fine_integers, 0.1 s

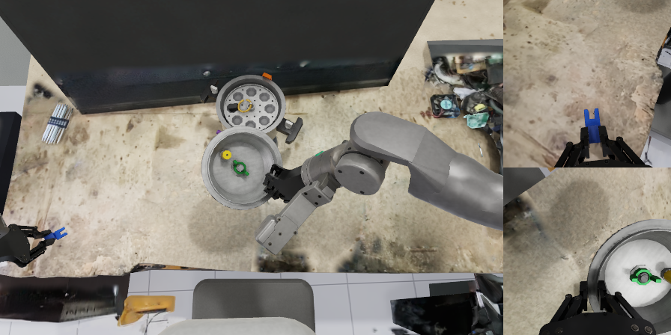R 335 -38 197, 9 43 -90, 53 74 41, 13. L 270 445 64, 37 -61 -70, -85 -52 0, 14. Camera 146 0 849, 34 0 -94, 0 -100 0
33538,-3829,19740,-8741,-28990,-6935,1291,27044,44469,6446,22666,-12671,9418,1356

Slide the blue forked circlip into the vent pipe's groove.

34706,-5247,19926,-6587,-29720,-7988,0,27038,44480,6429,22669,-12672,9423,0
